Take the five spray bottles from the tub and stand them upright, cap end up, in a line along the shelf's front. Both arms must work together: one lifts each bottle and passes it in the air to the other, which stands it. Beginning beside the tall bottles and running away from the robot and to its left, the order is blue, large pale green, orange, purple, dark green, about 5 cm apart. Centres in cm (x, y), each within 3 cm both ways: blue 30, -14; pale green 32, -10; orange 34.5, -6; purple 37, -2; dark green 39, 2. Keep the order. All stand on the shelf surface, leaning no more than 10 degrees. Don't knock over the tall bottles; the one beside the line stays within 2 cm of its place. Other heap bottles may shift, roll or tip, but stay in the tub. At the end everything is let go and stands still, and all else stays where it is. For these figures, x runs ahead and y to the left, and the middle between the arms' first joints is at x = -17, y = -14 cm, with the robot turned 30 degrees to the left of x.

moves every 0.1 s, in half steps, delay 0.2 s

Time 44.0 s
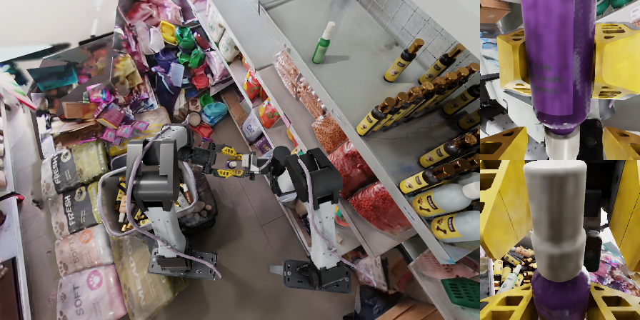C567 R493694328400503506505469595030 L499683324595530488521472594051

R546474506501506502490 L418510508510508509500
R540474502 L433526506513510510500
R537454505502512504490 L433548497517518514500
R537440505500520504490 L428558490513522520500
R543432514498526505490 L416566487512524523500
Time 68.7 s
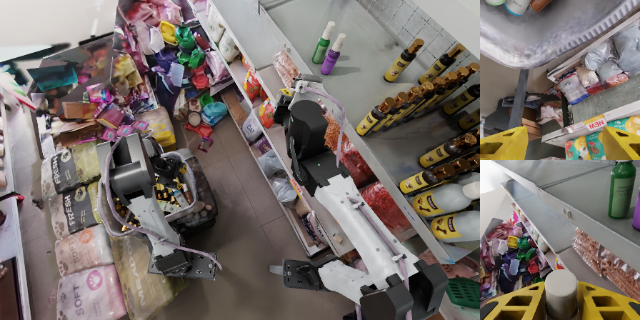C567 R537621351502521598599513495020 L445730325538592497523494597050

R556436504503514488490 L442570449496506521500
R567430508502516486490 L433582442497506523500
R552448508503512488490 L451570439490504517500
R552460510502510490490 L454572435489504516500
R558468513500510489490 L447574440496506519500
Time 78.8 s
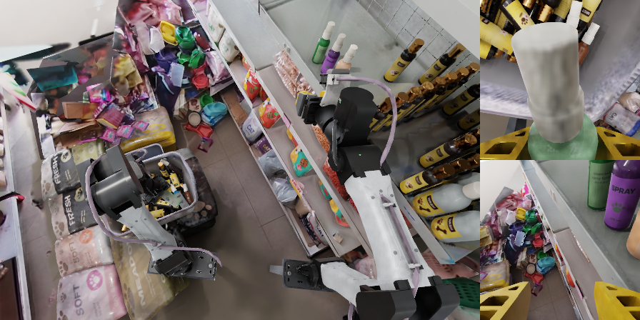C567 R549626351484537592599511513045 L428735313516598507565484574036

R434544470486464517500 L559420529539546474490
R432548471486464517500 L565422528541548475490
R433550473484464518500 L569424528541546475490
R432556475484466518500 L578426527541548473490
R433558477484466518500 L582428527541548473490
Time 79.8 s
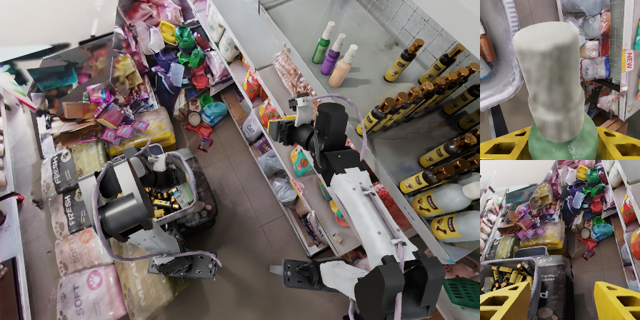C567 R529647343445547568583533544045 L452712318551584520582446520036

R435556472483464516500 L587432525543544470490
R436556469483464516500 L586430527543544470490
R438556468485464515500 L585426530545542469490
R440554468485464515500 L583422533547542468490
R442550469484464514500 L579420539549542467490
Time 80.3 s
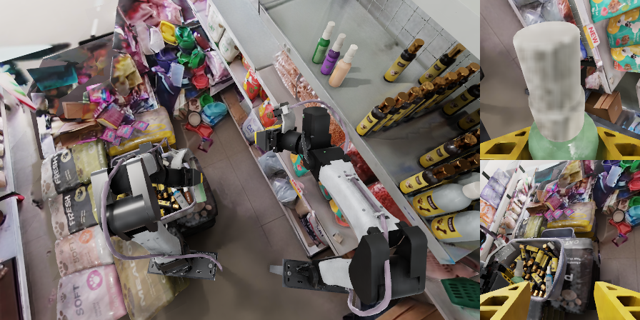C567 R518659340429549551570546555045 L468706317567572514574433489036

R448544471484464514500 L576422538547540468490
R462524478490472513500 L555436535539528474490
R464512483493472514500 L548444529534528474490
R466502487495472513500 L544448526532528473490
R467502489495474513500 L543452527532526473490
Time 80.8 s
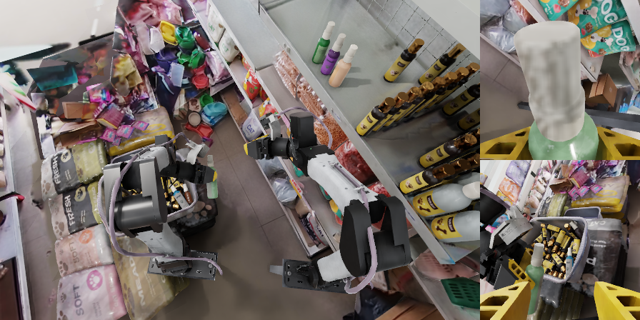C567 R510671336418548531557557559045 L481698319578562507559430460036

R468498488495474513500 L539456524532526473490
R471494489497476512500 L535458524530524474490
R474492492499478512500 L531460526530522474490
R477492493499480512500 L527462527529520476490
R480492494499482512500 L527464525529518476490
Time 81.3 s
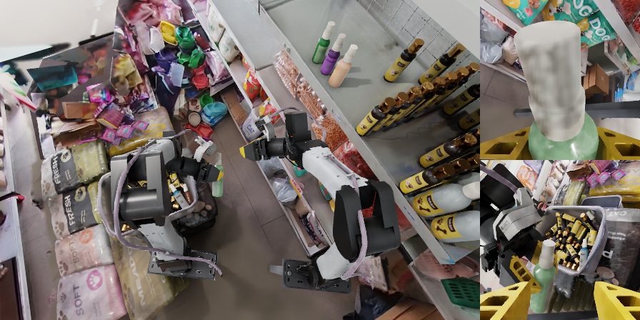C567 R506674335413546518546564561045 L487695320584554499544429445036

R480494494500482511500 L525464526527516477490
R480494494500484509500 L526464524525516478490
R482492495501486508500 L522468525523510479490
R485488496501490508500 L516470526521506482490
R488486497503492507500 L511472524514500483490
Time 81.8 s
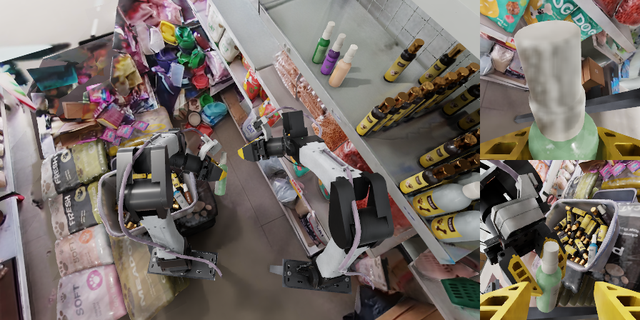C567 R505676334411544510540567562045 L491693320587549492532432434036

R488486497502492505500 L509474525512498484490
R488488499502494505500 L510474522511498484490
R488488499502494505500 L510476522510498487490
R491490500500496504500 L508478518508498488490
R494492501 L506484513505498491490
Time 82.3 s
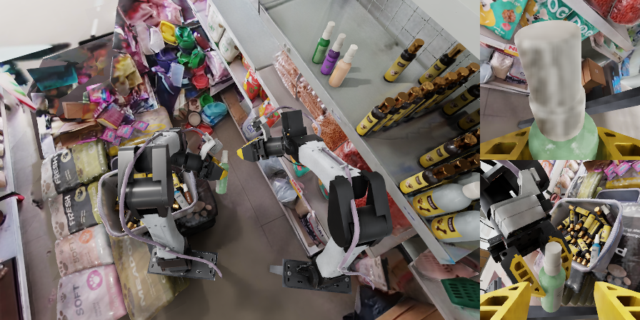C567 R504675333410542508537568563045 L491692321588547492529434430036

R496496502 L505490507502498495490
L501496502
hold
hold
hold
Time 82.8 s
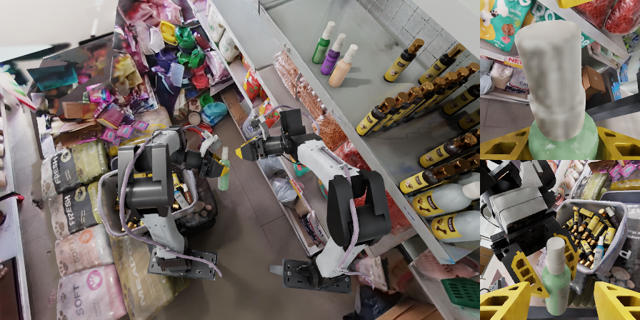C567 R503674333409540507535568564045 L492689323590542494526435429036

hold
R486504498497498499500
R472510497
R456516495494498496500
R455518498491500495500
R461518502492502492500
R472516506495504493500
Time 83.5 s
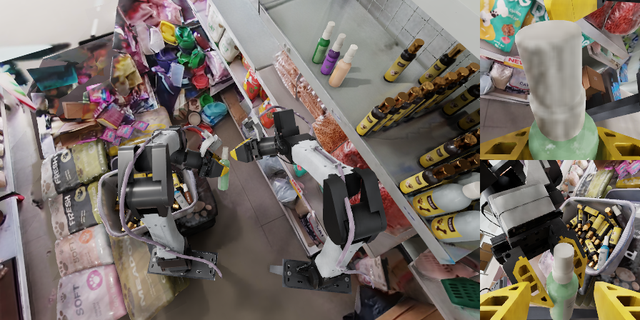C567 R497675332409540503532569565045 L492689323590542494526435429036

R478516510498506495500
R483514510498506495500
R487514510498506495500
R491510510500506496500
R491510510500506496500
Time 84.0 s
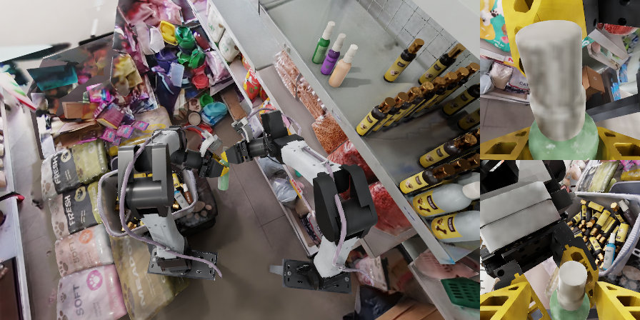C567 R491678331409542500533571563045 L492689323590542494526435429036

R489510509500506496500
R488512507500506496500
R493510510500506496500
R500508509500506496500
R502508510501506497500
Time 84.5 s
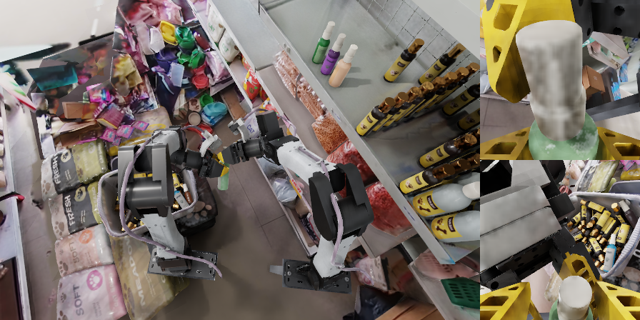C567 R488679331409542500533571563045 L492689323590543494527435429036

R502506510
R503508507
R505508507
R504508505
R503508503
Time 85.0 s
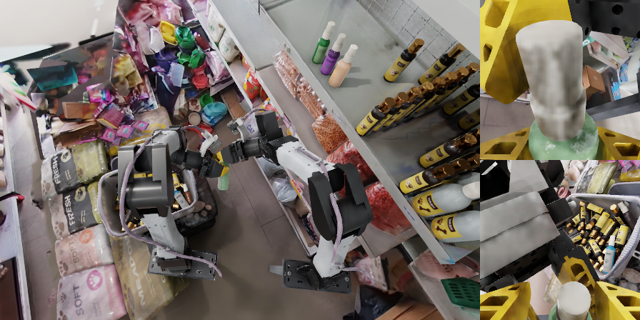C567 R487679332409542502534570563045 L492689323590543494527435429036

R503506501
R502506499
R501504497
R503504497
R503504497
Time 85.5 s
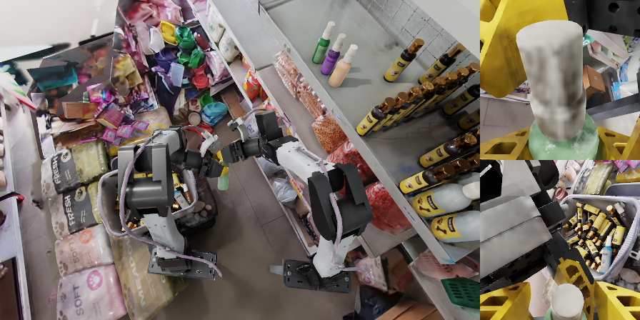C567 R488679333410543503536570562045 L492689323590543494527435429036

R503504497
R501504497
hold
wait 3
R500500500500500500460
R500500500500500500460
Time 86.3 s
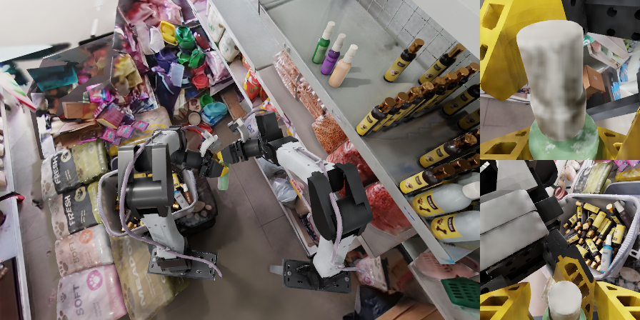C567 R488680333410544503536570562045 L492689323590543494527435429036

R500498500500498500481
R499498498498498501482
R499496498500498500482
L500500500500500500527
L500500500500500500527
R500496500 L502500499500500500522
R497492503
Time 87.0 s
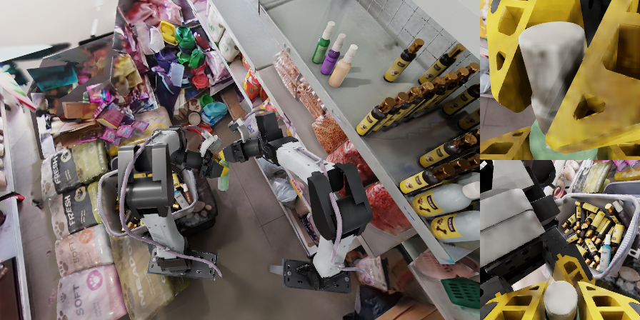C567 R488681332410544503537570561020 L492689323590543494527434429050

R497490503
R497490503
R497490503 L491496500
R497490503 L483492501
R505486502 L469486503
R515484500 L455482511507500501500
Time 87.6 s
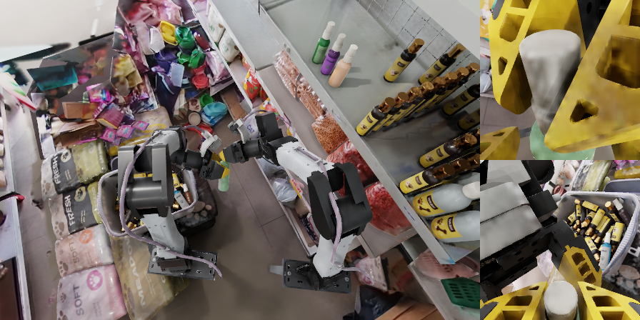C567 R488681332411545502536570562020 L492689323590543494526433430061

R529474500503504501490 L439496520507492510500
R540458506507508501490 L429516518502484519500
R554436509513520494490 L426542511492478527486
R560416506519530489490 L427556504485472531486
R547436501517526488490 L450548491479478522493
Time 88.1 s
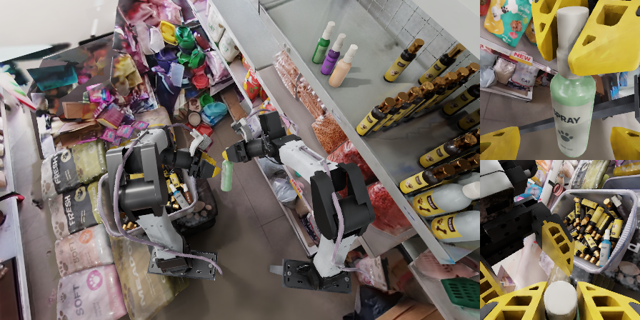C567 R492679333411545503538571560020 L483688324589545500533434433058

R548444505513532485490 L457554486474478520500
R557456505507540482490 L457562491477474523500
R555464506505538482490 L460554489478476520500
R556448512510540483490 L459556486474474520500
R558444513509542481490 L456562489475472522500
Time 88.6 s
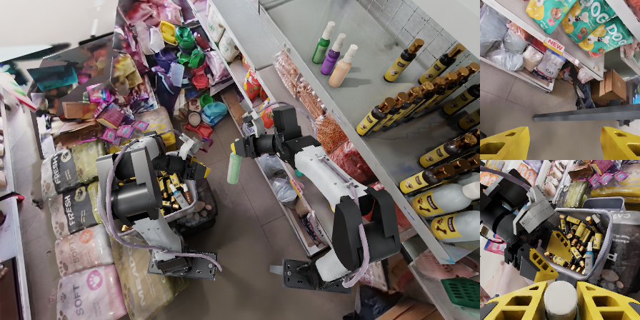C567 R499665333416549522551561561020 L473698325581558510552436443048

R553452511508538483490 L460554489478476520500
R556438517514542483490 L459558487476474519500
R560426522516546482490 L456566489475472522500
R554430522518540486490 L461558487478474519500
R554416524520542487490 L459566481473472518500
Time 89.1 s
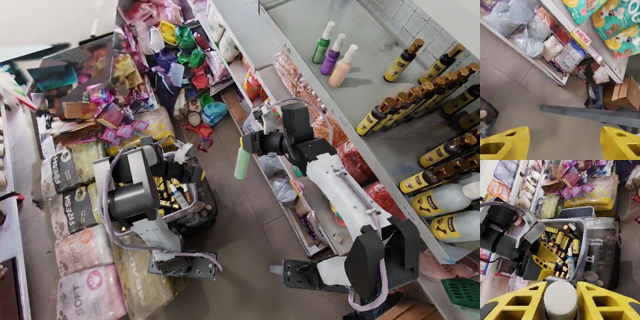C567 R507657334427556538568552552020 L467707325571568517568440458048

R557416521519544483490 L456574480472470521500
R552426519518540486490 L461568482473474518500
R555416520522542486490 L461574476471472517500
R557414516521544484490 L456582476471470519500
R550422513518540486490 L463574475472474517500
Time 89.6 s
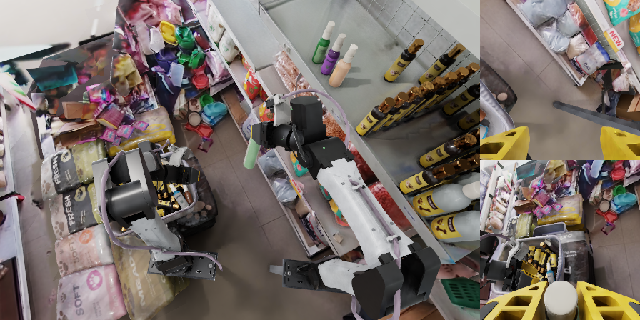C567 R515645337442559557582541540020 L460716325559578522580447473048

R555412515522542486490 L461576471471472517500
R560410513521544484490 L458578475471472519500
R557420510520540487490 L462570473474474516500
R559412511522544486490 L460574469472472517500
R565410508521546484490 L457576473474472520500
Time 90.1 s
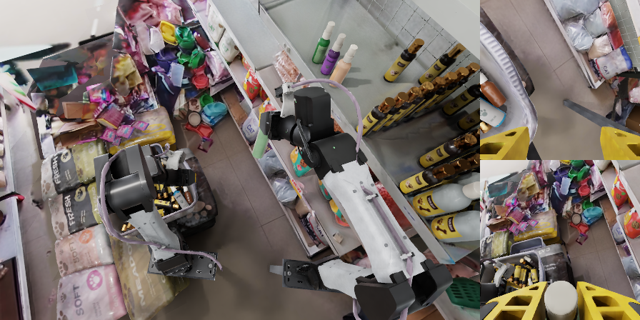C567 R522633339460559570592530527020 L453726325547585523588454490048

R559418509520542487490 L464570472475474518500
R565418513522544486490 L462572469473474518500
R570422510521546482490 L458576470474472520500
R562434512518542486490 L463568471475474518500
R566436515517544484490 L459568472475472518500
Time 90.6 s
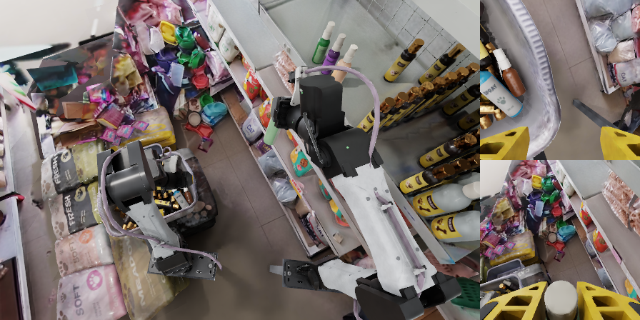C567 R530619341480555581597520511020 L447736325534591522593463507048

R570438515516548482490 L454568479477472521500
R563446514515542485490 L459562481480476520500
R571438512518544486490 L455558487481474522500
R577436512519548483490 L451556493482472523500
R570444510515544485490 L457550493483476521500
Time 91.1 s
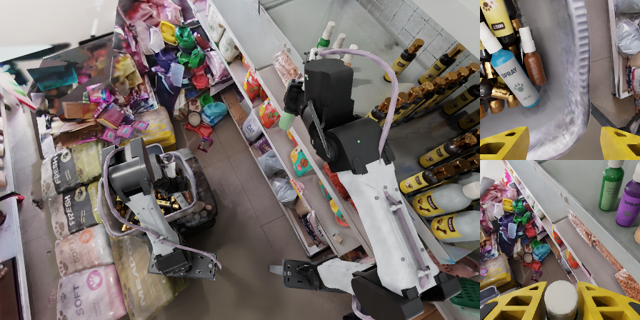C567 R538607344501548588599510493020 L443746321523596516594473523048

R579446511517546484490 L459548492481476522500
R587444514516548482490 L460548494482476523500
R578452509515542485490 L463542497486478522500
R582460507511536486490 L468540492486478522500
R578468507508528488490 L473538492485480520500
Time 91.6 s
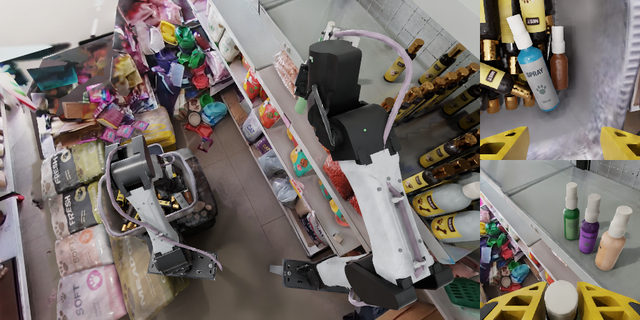C567 R547597347522539589597504475020 L437753321512599511591485538048

R574468509507522490490 L475536493485482520500
R562478507505518491490 L477534493485482520500
R551486506504512494490 L479530492487484519500
R542490506502510495490 L481528491486486517500
R536490506503508497490 L484526489487488515500
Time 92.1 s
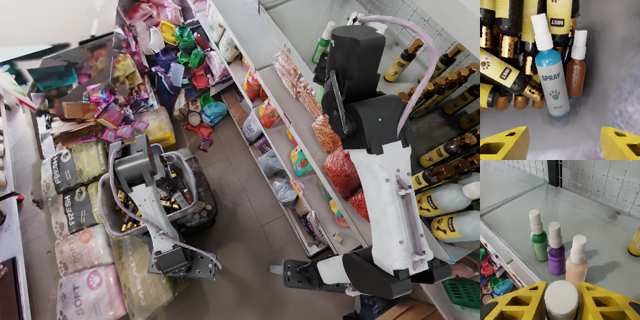C567 R559593350533535587593501464020 L434757321503600507587494549048

R528488505505506498490 L485524491489492514500
R527490506505506498490 L486524489490494511500
R528492505504506498490 L488524488490494511500
R530498504503508497490 L488524488489494509500
R528498503504508498490 L488524488489496509500
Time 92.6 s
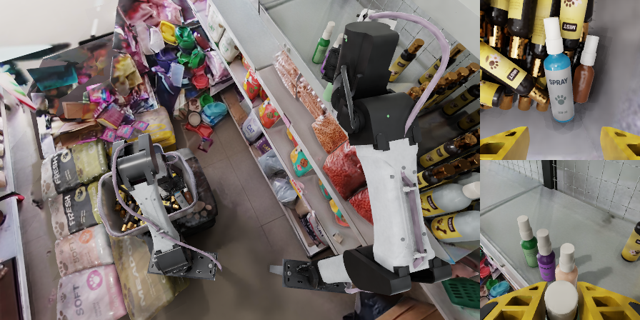C567 R563593351534535587593500464020 L433758321498600505584499554048

R521498502504508498490 L489522490491498509500
R518502501501508497490 L491520489491498509500
R515502500501508497490 L493520488491500509500
R515502500501508497490 L493520488490500507500
R515502500501508497490 L494520487490500507500
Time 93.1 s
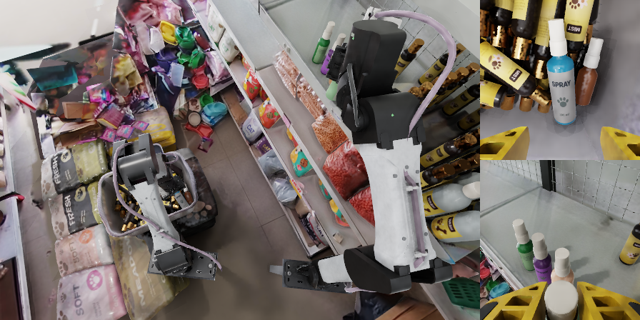C567 R564592352533535588593501464020 L432759322497600504583500555048

R515502500501508497490 L495514489492500506500
R513504499499506498490 L496508495495500504500
R510502498499506498490 L496502500
R507500497
R504502498
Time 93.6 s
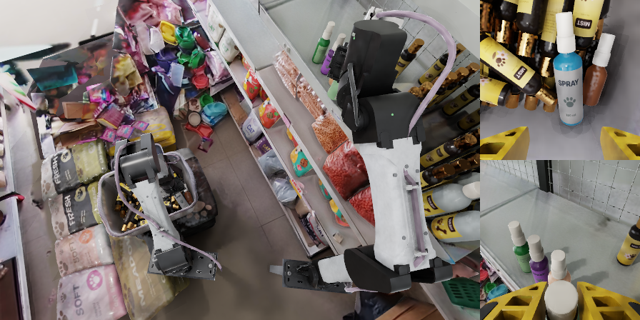C567 R566592352535534587593500462020 L431761320494600500583505555048

hold
hold
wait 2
R510502507 L501520502496496502500
R519508513 L500538504493494505500
R527514521 L502562504490490507500
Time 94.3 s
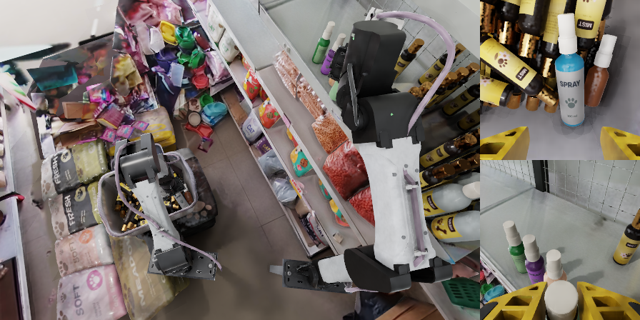C567 R567593352537534586592500461020 L431761320493600500583506555048

R523518523 L502572504488488507500
R512516521497492499490 L499556503492488508500
R507518521497492499490 L496548502494490507500
R504522520496492500490 L495542504494492507500
R504522520496492502490 L495542504496494506500
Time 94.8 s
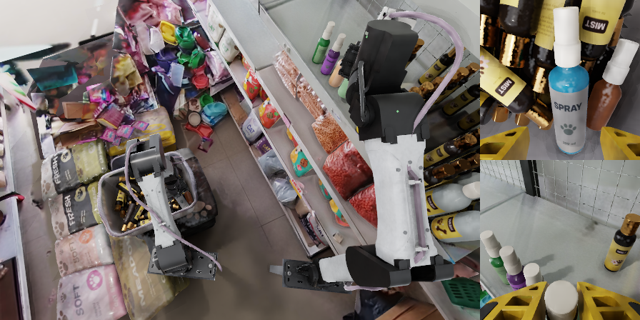C567 R573594355540532586591500458020 L432774321491599492580512559048

R498516516496492502490 L497526499498496505500
R495516513498492501490 L497520497
R494516511498492501490 L496520500
R496516511498494501490 L496522502
R496508506498494501490 L496520500
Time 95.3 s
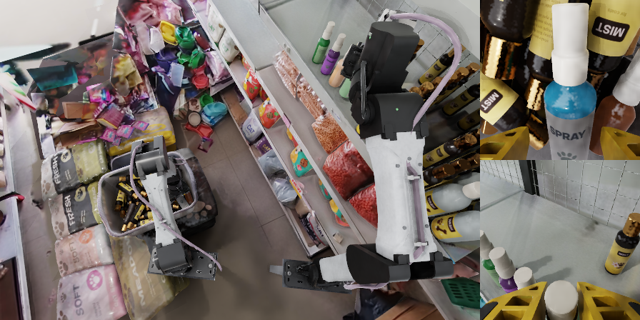C567 R575596357539533586591500459020 L431781321489599489578515561048

R495504504500494500490 L496514502
R495506504500494500490 L495514504
R493510503500494500490 L493516505
R494506501501494502490 L493516503
R492506497499494503490 L494512501501498502491
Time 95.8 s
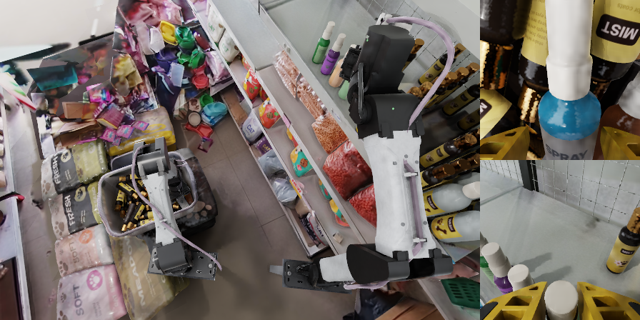C567 R576599358539533586591499459020 L431785321489599489578516561048

R492506497498494501490 L494506501501498502491
R494504496498494501490 L496504502
R492506497496494502490 L496502500
R492506497496494502490 L497502499
R494504496 L497502499
